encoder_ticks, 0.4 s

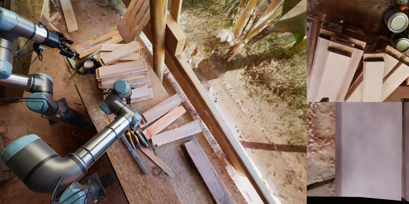R joints 114 -65 98 -131 -81 43, 512 116 86, 6 20 -98, 30 93 21, 72. L joints 73 -126 113 -103 -82 -16, 375 367 402, 46 1 -89, 0 100 0, 88. Camera 481 -303 1100, 15 27 -95, 87 -50 0
3350,1305,3168,556,1124,2534,72,2874,615,3332,872,1119,1870,88

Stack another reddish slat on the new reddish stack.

3354,1322,3168,538,1124,2538,87,2874,615,3332,872,1119,1870,88
